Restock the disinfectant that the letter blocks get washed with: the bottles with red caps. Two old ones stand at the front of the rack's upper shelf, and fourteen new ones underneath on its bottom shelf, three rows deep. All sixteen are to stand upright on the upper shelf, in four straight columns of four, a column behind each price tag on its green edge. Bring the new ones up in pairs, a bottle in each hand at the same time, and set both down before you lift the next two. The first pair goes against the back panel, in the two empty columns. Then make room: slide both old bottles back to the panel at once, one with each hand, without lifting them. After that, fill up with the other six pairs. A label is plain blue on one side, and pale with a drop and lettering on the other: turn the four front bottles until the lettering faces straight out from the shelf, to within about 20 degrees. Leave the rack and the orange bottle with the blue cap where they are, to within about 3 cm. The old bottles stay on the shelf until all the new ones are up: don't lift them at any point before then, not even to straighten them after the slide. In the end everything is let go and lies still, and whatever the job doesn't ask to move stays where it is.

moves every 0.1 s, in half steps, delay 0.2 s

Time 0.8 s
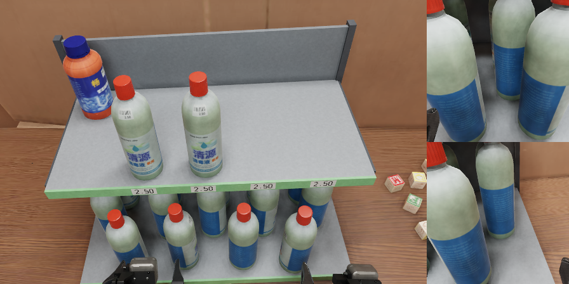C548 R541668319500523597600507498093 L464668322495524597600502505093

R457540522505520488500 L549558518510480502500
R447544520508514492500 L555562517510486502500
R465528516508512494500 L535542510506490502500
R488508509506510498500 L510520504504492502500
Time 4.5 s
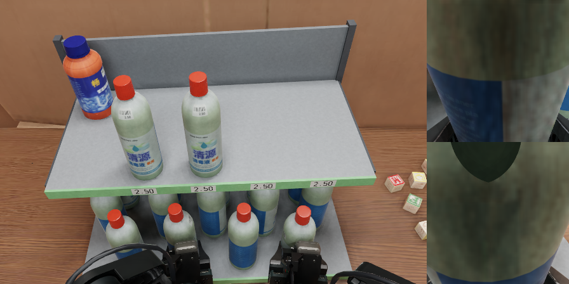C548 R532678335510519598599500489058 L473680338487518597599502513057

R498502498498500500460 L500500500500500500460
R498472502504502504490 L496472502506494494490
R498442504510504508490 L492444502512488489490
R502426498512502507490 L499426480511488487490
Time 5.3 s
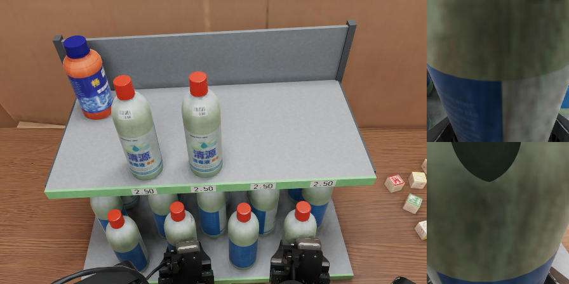C548 R533672333509522597600498491058 L476674333486520597599505514057

R519376479517494511490 L517364443521486479490
R517366481519492511490 L526344455521486475490
R521356483519490511490 L536324464525488469490
R523338487523488513490 L545304476524488467490
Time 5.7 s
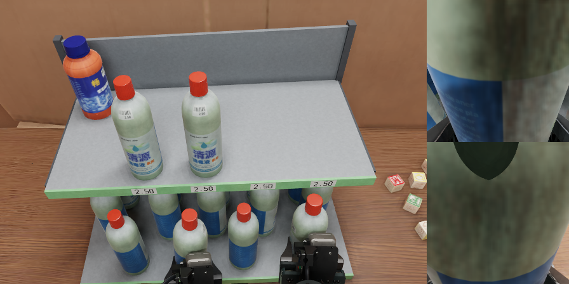C548 R535660328504524597600497497058 L481662322488522597599511510057

R520314493525486515490 L545296482525488471490
R514292499531484519490 L546294496523490473490
R514284499533480518490 L544292506521490475490
R516290499531480515490 L541302528517490479490
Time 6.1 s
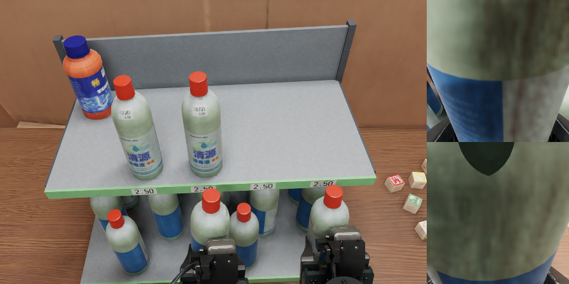C548 R541643325497526597600497504058 L493635320491520598599508507057

R516298497529478511490 L546316546515490483490
R514304503528478509490 L547356574512490491490
R516308507530478507490 L541384600508490496490
R515322517530480505490 L534412623508492498490
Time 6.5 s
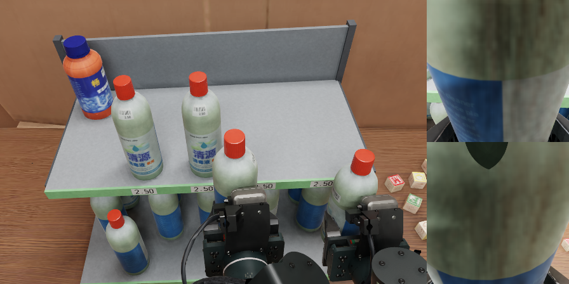C548 R546626326491525596600499510058 L503613327491517598600500509057

R511340528528480503490 L532424633508494494490
R510368540524482501490 L526436637508494496490
R508384548524484501490 L524440639510496494490
R506392554524486499490 L520442639512496491490
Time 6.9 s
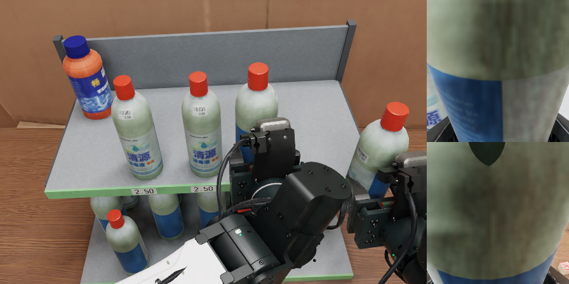C548 R552611334485522596599501515058 L510608354486518597599502514057

R507392556526486499490 L516440637514498491490
R507390558530488499490 L504436638516498489490
R507390558532488499490 L496434638516500491490
R505396558530490499490 L480432627516500491490
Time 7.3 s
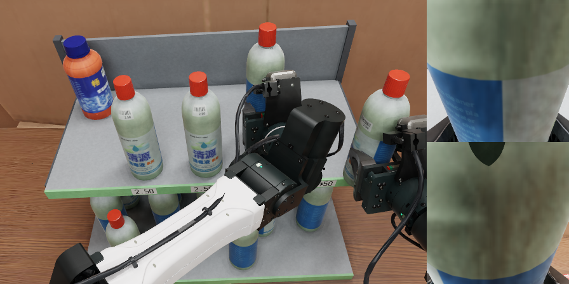C548 R554609344482524595598502518058 L514610376484518597599501516057

R505402560528492499490 L471432615516500491490
R503402560528492499490 L472446581516498491490
R503402560528494497490 L477458555518498489490
R501400560530496497490 L489482523512500493490
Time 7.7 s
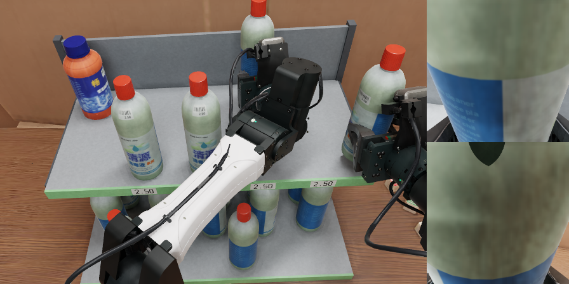C548 R556609358478524595597502522058 L510613401482518597598501519057

R499398560530496497490 L502494508510502496490
R497396556530498499490 L510506498504502500490
R494396552530498499490 L514528497496504504490
R490394547530498499490 L508518496498504504523
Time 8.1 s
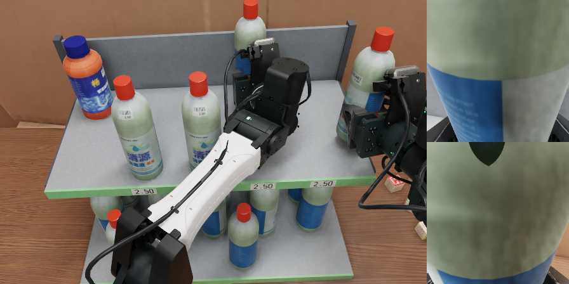C548 R556609368477524594597502523058 L510618403481517597598501519057

R486392545530500499490 L508516496498504502523
R488392537530500499490 L506514496496504502518
R487394527530500499490 L504496496
R489394519530500499490 L504494494
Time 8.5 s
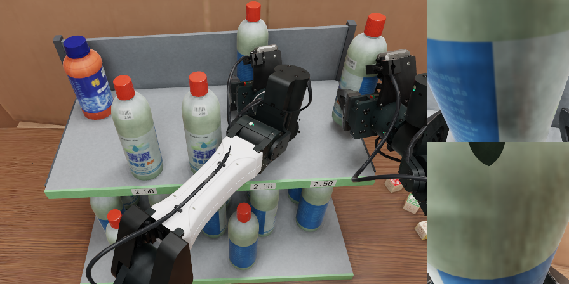C548 R555609377476524594597502524058 L511621404482518597598502518079

R491394518530502499490 L504492494
R490394510530506499490 L503494468500498500500
R488394503530508501490 L505492440502496498500
R484394501530510501490 L505482400504498498500
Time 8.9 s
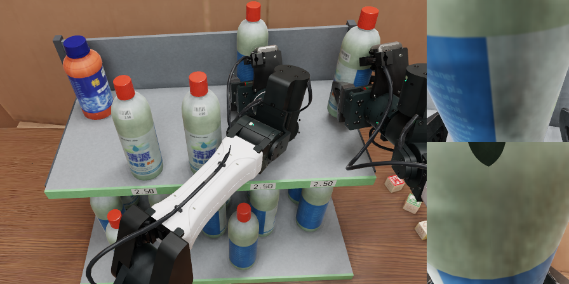C548 R554609381476524594597502524058 L511622403482519596598504518079

R484394501530512501490 L510464365506500496500
R486394505530512503490 L511466343506502496494
R488394511528512503490 L502468338508502494494
R491394514528512505490 L489476340508504494493
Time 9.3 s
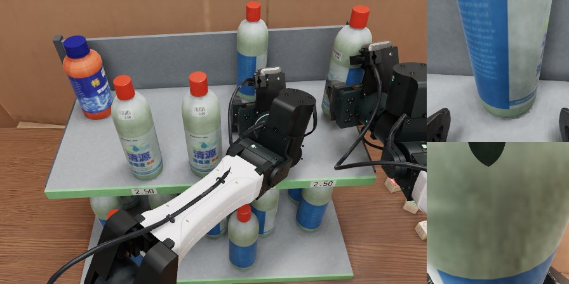C548 R551609381479523595598500521058 L513624385485521597599505515076

R489394517528514505490 L481480343506506494500
R485398517528514505490 L471484347504510496494
R483400519528514505490 L463486352504514496495
R483400521528514505490 L444488374502520496492
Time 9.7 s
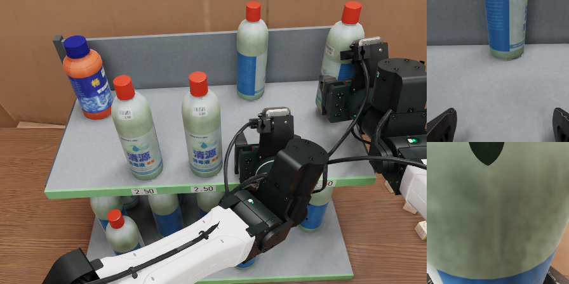C548 R548608385483523596598500517058 L512624359492521598600505507067

R485396523528514505490 L427492393500526496494
R485394523528514507490 L410494422498532496491
R485392523528514507490 L401498443498540498493
R485396521528514507490 L389500471498540500491
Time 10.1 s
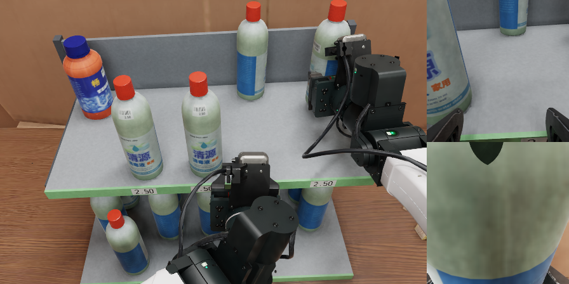C548 R545609390487523596599499514058 L499624338505522597600503494056

R485400519526514507490 L387506483500542502494
R485402515526512507490 L398508497500538504493
R485400513526512507490 L408514504498534504495
R487404515526510507490 L428514511498520504495
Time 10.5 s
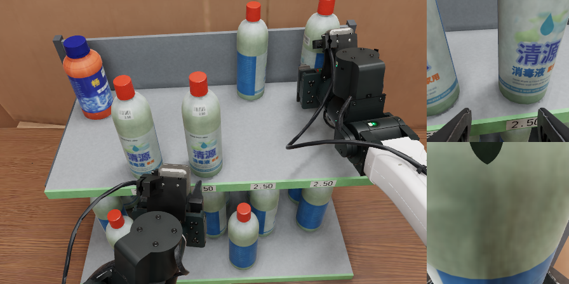C548 R541610395490522597599499510058 L473622336515520597599499485045

R487406517526508507490 L443512513498510504500
R491422526526506507490 L476510505498508504500
R494434538526506507490 L496508500498508504500
R497458530522504507490 L508506498498508502500
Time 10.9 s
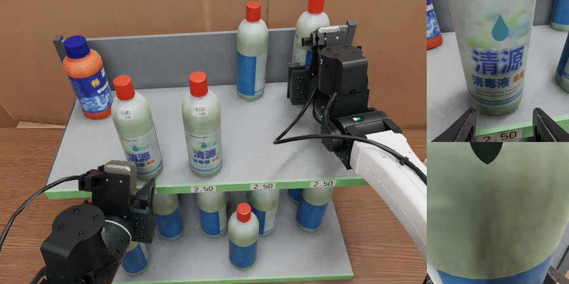C548 R538612399492522597600499509058 L459623339517521596599500483040

R499476518516504505490 L504506498
R502484506510504504490 L500504498
R504512504502504502490 L500504498
R506512504502504502521
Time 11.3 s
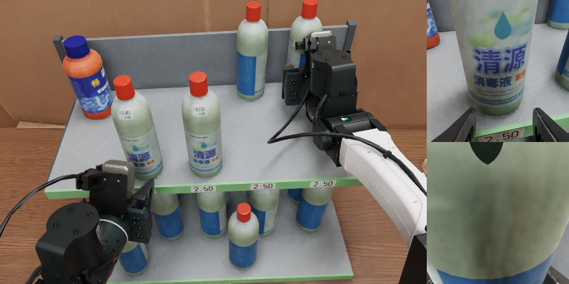C548 R537616403492521597600499509058 L460624339520521596598500480040

R504510502500504502521
R504510502500504500518
R502512502
R504512502
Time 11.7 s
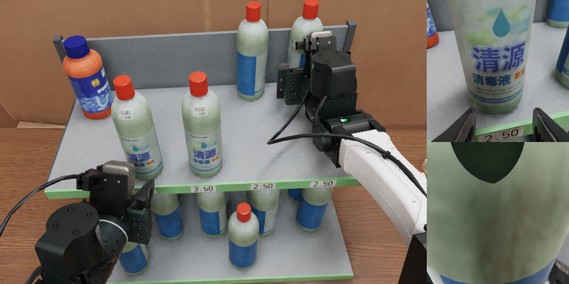C548 R537616404492520598600500508078 L460624339520522596598501479040

R504512502
R504512502
R504512502
R502510500
R500506500
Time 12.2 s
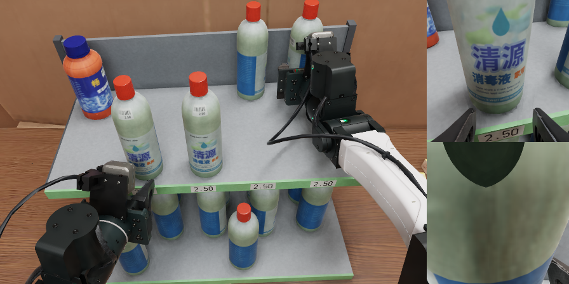C548 R538616404493520598600499507078 L460624339520522595598501479040

R500506500
hold
hold
hold
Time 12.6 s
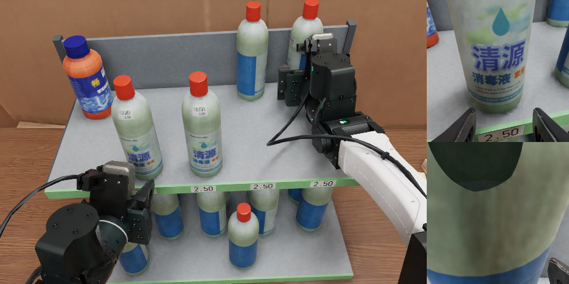C548 R538618404494520598600500506078 L460624339520522595598501479040

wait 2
R501500474
R503500446
R497490402
R490444370510500502500
R471430351514498501492
R459440352514496503492
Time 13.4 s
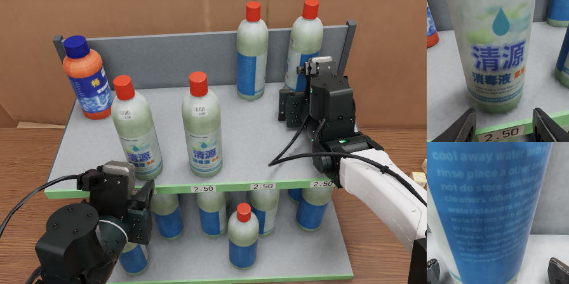C548 R538626392494526596600499506078 L460624339520522595598501479040

R445460358510496504491
R440472365508496504495
R430476373508496504491
R428476379508496504493
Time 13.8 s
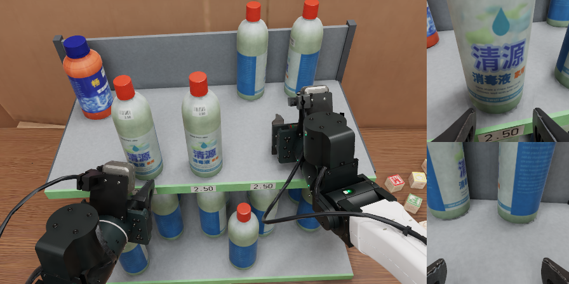C548 R527624369489524596599499512066 L460624339520522595598501479040

R419478388508496504489
R413482394506496504492
R408486414504496504489
R409490430502498504492
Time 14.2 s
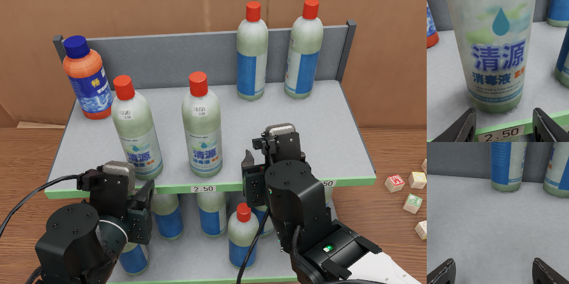C548 R506625347479523595598499522050 L460624339520522595598501479040

R420492456502498504491
R425494475502496502495
R456476494
R480458501506502508500
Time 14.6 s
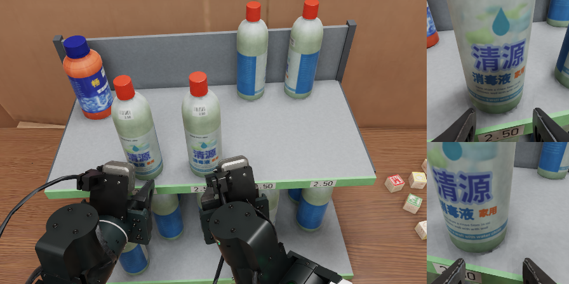C548 R493630339475525593596497527040 L460624339520522595598501479040

R496450504506504510500
R496454502506502508500
R496458502506502506500
R496460500506502506500
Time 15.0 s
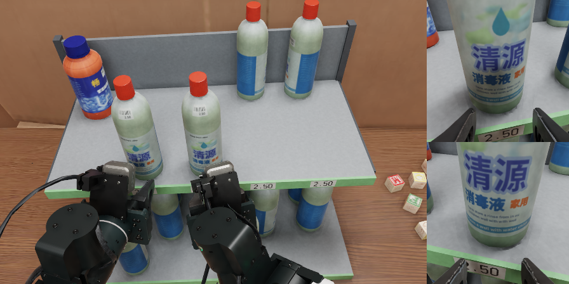C548 R491629339475525594596498526040 L460624339520522595598501479040

R496468500504500506500
R500480500
R502488500
R502490498
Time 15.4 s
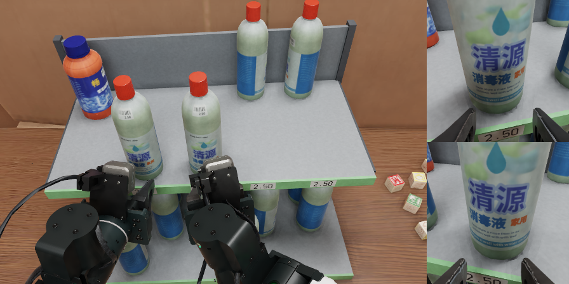C548 R490626339475523594597499526040 L460624339520522595598501479040

R502490498
R502490498
R502490498
R502490498
R500494500
hold
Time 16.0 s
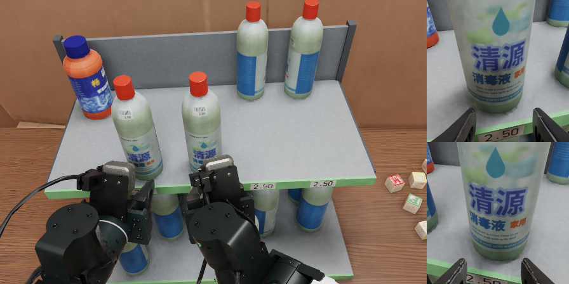C548 R490625339475522594597499526040 L460624339520522595598501479040

hold
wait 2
R495502518500498498500 L501500518500502500500
R492502534500494498500 L502500536
R489506557500494498500 L503500560
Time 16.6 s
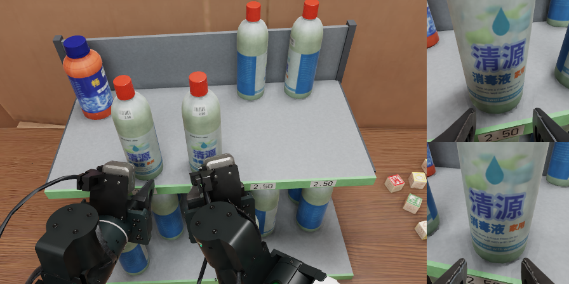C548 R490623340474521594596501527040 L460625340519522596598501480040

R491522574498496494500 L505492572502506500500
R490530581496496492500 L506474578506506500500
R488528583496496492500 L504472582506506502500
R490528585498496492500 L502476582506504502500
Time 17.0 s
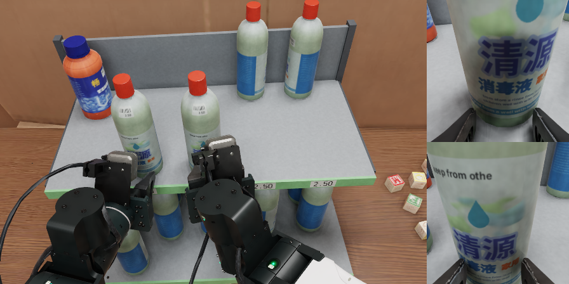C548 R490621349473520594596502527040 L459627349519524595598500480040

R494528584498498492500 L502478584506504502500
R498530586498498492500 L502482582504504500500
R498530586498500492500 L502484584
R500532588496500492500 L500484584504504500500
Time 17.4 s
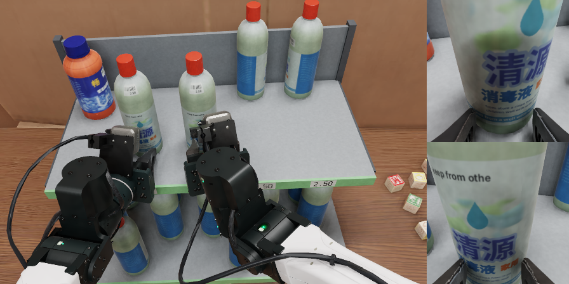C548 R488621363472520594596502528040 L458626363519524595598500480040

R500534588496500492500 L500484586506504502500
R502534588496500492500 L500484586506504502500
R502536588496500492500 L500486586504504502500
R502536588496500492500 L500488586
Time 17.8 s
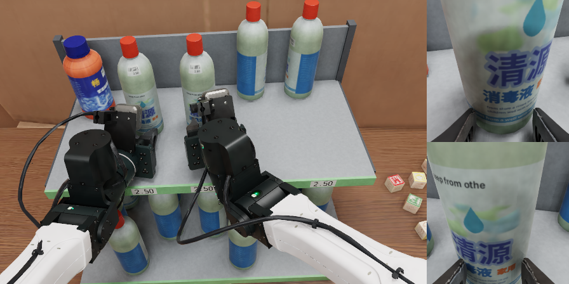C548 R488620374472520594596503528040 L457626374519524595598500480040

R504538590496502492500 L500486586
R504538586496502492500 L500488582
R506540584496502492500 L500490580
R507544572496502492500 L499490568504502502500
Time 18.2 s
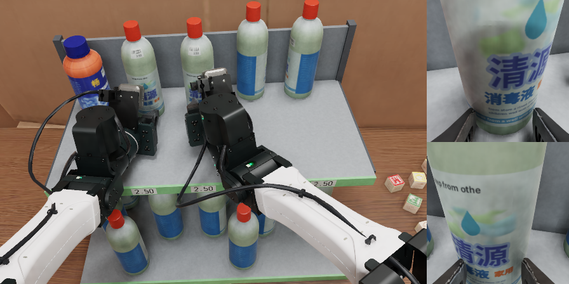C548 R487619388472519594596503528040 L457626388520524595598500480040

R511546564496504492500 L499492558
R512546543494504492500 L502492538
R509548530494502492500 L501492526
R516548497494502492500 L498492494
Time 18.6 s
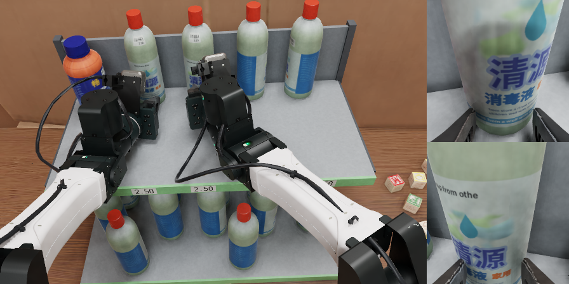C548 R487619395473519594596503527040 L456626395520523595598500480040

R521548473494502492500 L493492470
R523550475494504492500 L493494470
R517528483496504494500 L497490478
R512506491 L502490494
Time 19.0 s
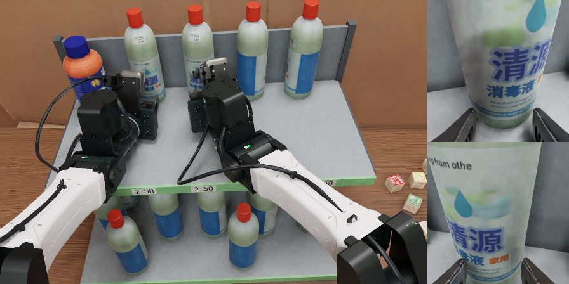C548 R489625393473522594596502527040 L455626392519524595598500480040

R512504493 L504490496
R512508493 L504490496
R512512495 L506490496
R510510496 L504490498
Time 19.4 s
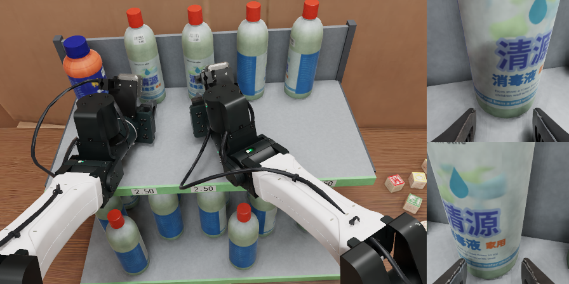C548 R490624392473522594596501527040 L455626391519524595598500480040

R506506498 L504490498
R504504500 L502490498
L502490500
L500492500
